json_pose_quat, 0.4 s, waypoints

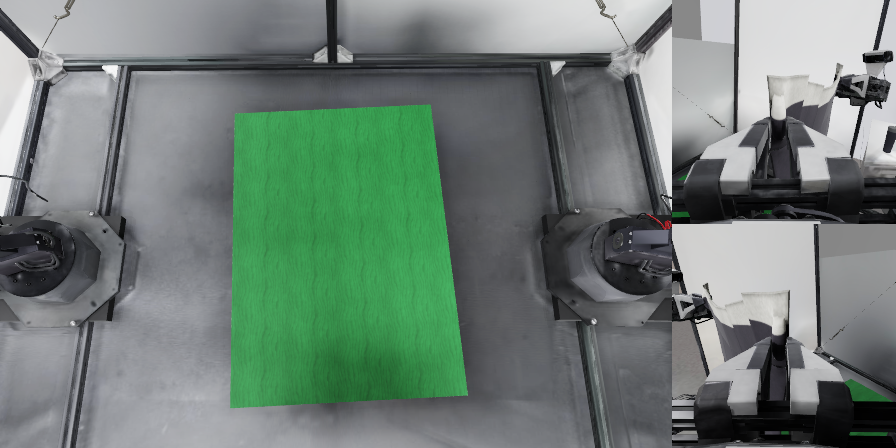R -269 -207 560, 51 84 18, 86 -50 -11, 11. L -284 156 561, 48 -85 19, -88 -47 10, 11. Camera -156 -7 799, 29 0 -96, 0 -100 0
{"right": {"position": [-0.269, -0.207, 0.560], "rotation": [0.415, -0.574, -0.283, -0.647], "gripper": 0.011}, "left": {"position": [-0.284, 0.156, 0.561], "rotation": [0.421, 0.565, -0.293, 0.646], "gripper": 0.011}}

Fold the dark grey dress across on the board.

{"right": {"position": [-0.275, -0.211, 0.564], "rotation": [0.422, -0.571, -0.281, -0.646], "gripper": 0.000}, "left": {"position": [-0.290, 0.156, 0.563], "rotation": [0.422, 0.561, -0.293, 0.649], "gripper": 0.000}}
